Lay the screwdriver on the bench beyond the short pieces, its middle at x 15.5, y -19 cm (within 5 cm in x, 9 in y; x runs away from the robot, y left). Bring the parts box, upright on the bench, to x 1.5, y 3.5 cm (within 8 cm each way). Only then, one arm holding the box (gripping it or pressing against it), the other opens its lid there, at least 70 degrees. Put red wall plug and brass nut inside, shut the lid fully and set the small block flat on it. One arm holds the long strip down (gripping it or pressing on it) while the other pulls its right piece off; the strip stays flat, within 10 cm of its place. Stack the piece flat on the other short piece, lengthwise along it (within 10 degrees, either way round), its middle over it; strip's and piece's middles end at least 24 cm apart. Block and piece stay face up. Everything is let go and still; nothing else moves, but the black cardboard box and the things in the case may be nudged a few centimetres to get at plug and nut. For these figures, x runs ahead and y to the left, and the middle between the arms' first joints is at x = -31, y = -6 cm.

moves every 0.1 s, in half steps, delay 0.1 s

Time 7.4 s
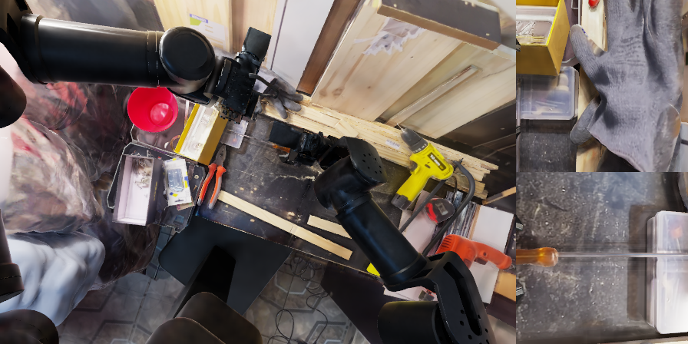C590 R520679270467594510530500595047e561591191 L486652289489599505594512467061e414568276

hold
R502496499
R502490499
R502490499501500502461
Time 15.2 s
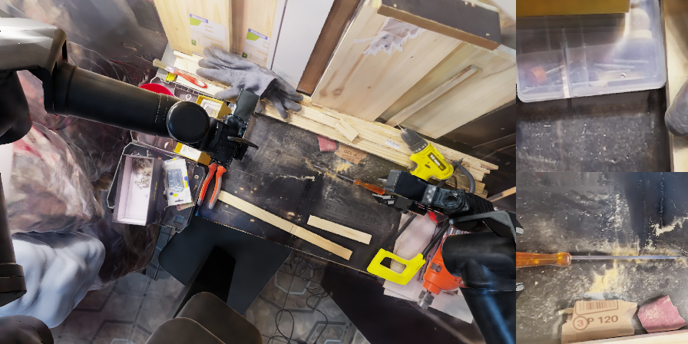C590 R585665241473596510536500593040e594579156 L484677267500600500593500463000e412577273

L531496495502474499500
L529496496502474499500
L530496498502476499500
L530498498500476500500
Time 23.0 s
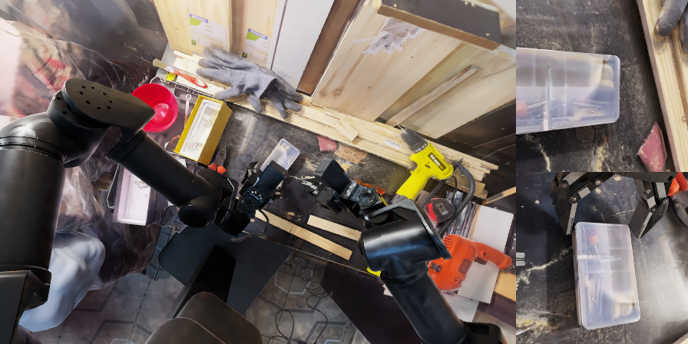C590 R534670243452586518560517578000e582597159 L509678251536581547579500439085e425596266

R481516508 L504498502
R484514504 L502498503
R486512505 L502498503
R487512507
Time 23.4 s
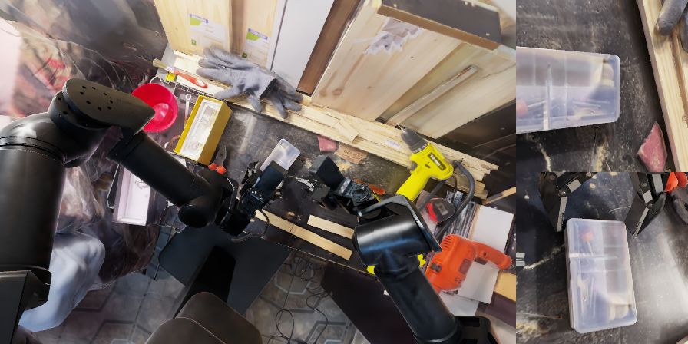C590 R532673245451586518560517578000e580598161 L509678251536581547579500439085e425596266

R486512505
R488510504
R490510503
R491506501
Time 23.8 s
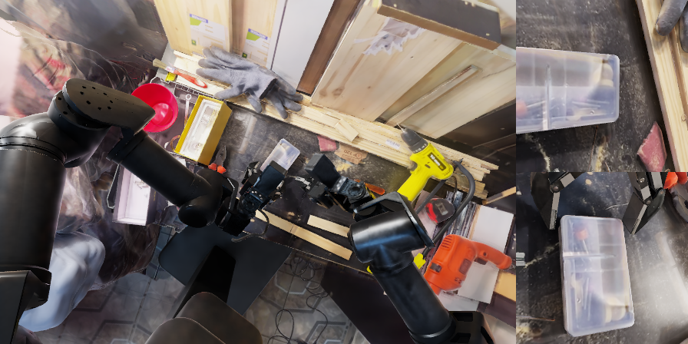C590 R530674246451586518560517578000e579599163 L510678251536581547579500439085e425596266

R494504499
R496502501
R497502500
R497502500
R497502500
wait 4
L500504500500498500500
L499508498
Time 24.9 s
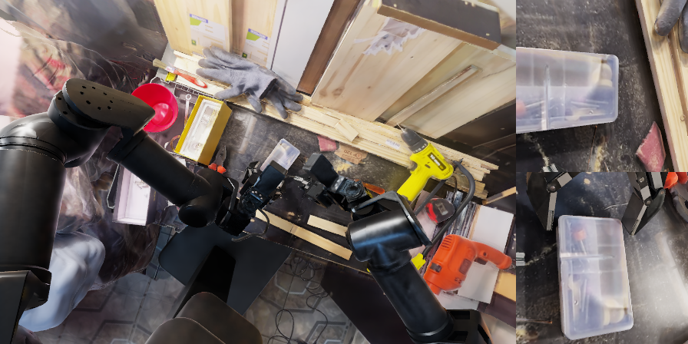C590 R529675246451586518559517578000e578600163 L510678252536581547579500439085e425596266

L499512496
L499512496
L499512496
L499512496
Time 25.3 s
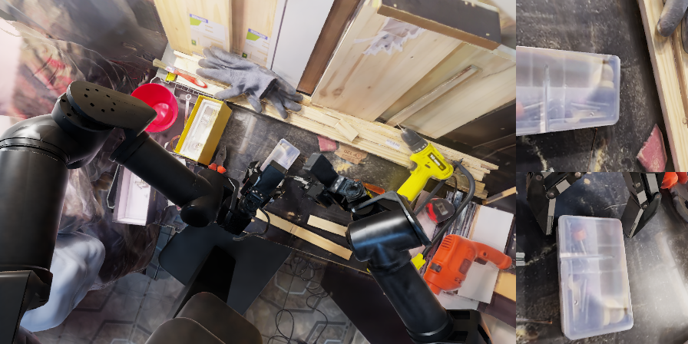C590 R529675246451586518559517578000e578600163 L510680252536580548580500440085e426597265

L496512495
L500500500500500500500
L500500500
hold
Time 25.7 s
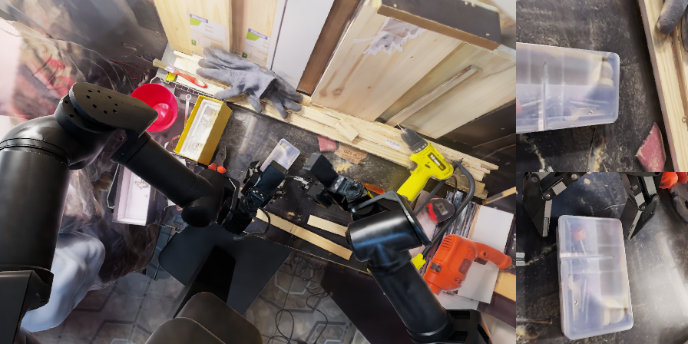C590 R529675246451586518559517578000e578600163 L511680252537580548580499440086e426597265

hold
L499494498
L499488498
L500490497500500500495
L499496498500500500495
L500498497500500500495
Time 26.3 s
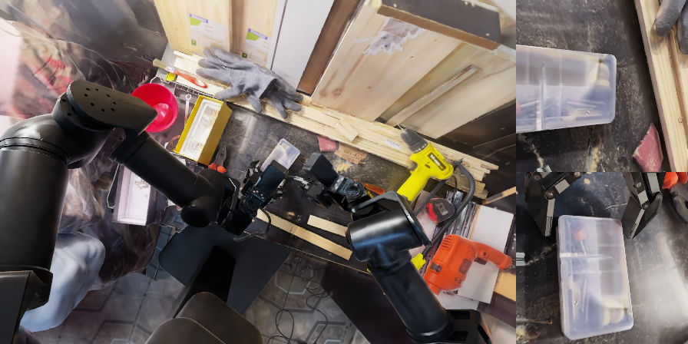C590 R529675246451586518559517578000e578600163 L510679252536580548580500440084e426597266

L500498497500500500495
L500500497499502498495
L500500497499502498495
L497500500500500500495
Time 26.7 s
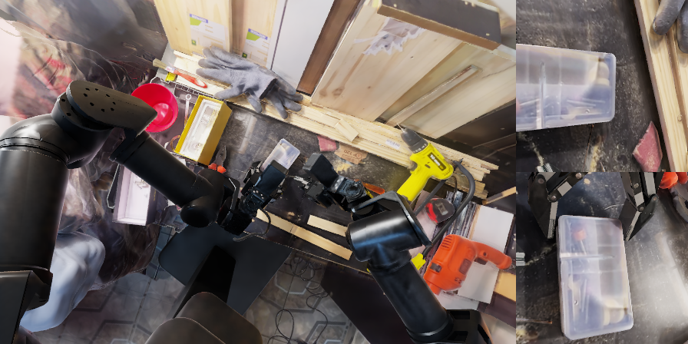C590 R529675246451586518559517578000e578600163 L511679252537580548580499440077e426597266

L499500498500500500495
L500500497500500500495
L500500500500500500495
L502500499500500500495
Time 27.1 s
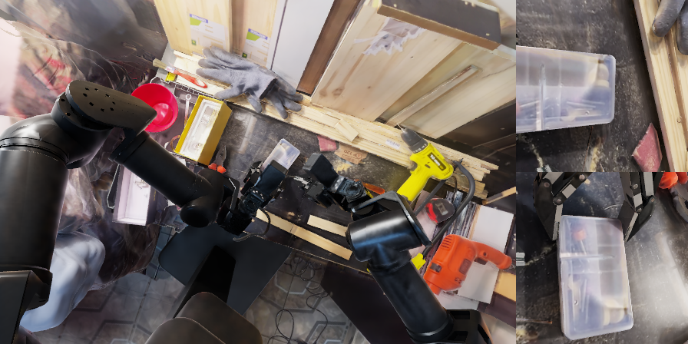C590 R529675246451586518559517578000e578600163 L510679252536580548580500440071e425596266

L499500498500500500495
L500500500500500500495
L500500500500500500495
L500500500500500500495
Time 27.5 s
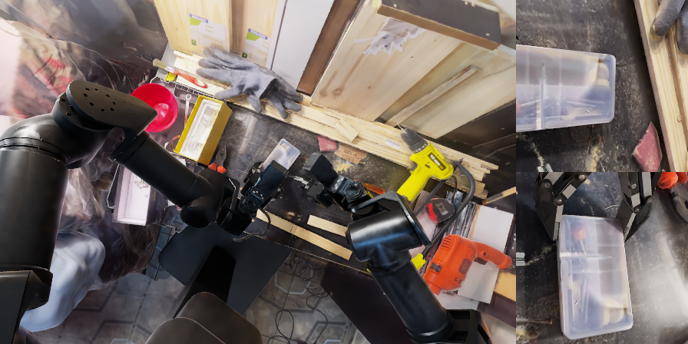C590 R529675246451586518559517578000e578600163 L511679252537580548580500440069e426597266

L500500500500500500508
hold
hold
hold
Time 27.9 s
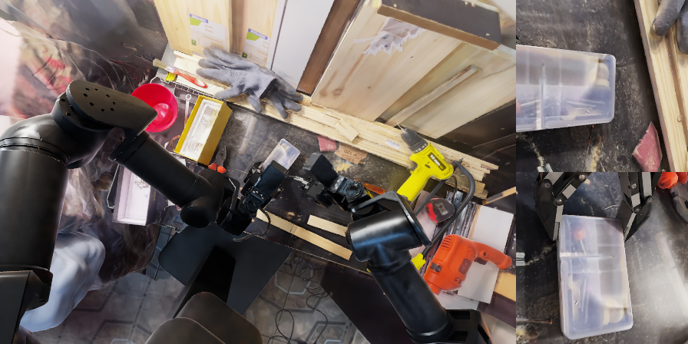C590 R529675246451586518559517578000e578600163 L511679252537580548580500440069e426597266

R494502505
R487504509
R484504509
R486504508501498502500
R487506509
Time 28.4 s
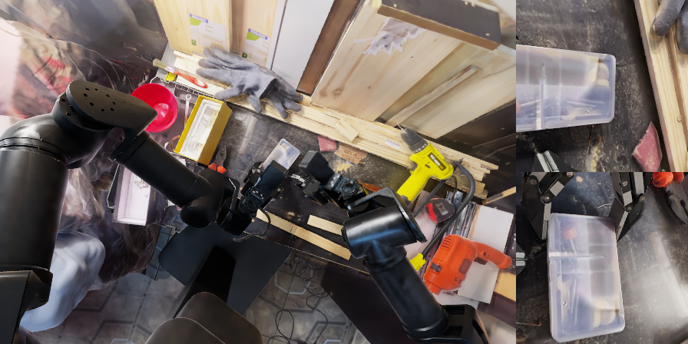C590 R527676248451585518559517579000e576600165 L511679252537580548580500440069e426597266

R485506511
R483504510
R484504509
R487506509
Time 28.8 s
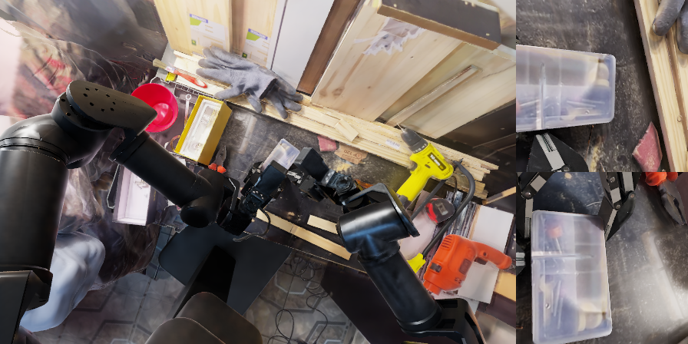C590 R524676250450585518559517579000e574601167 L511679252537580548580500440069e426597266

R487506509
R492502506
R494502502
R494498499
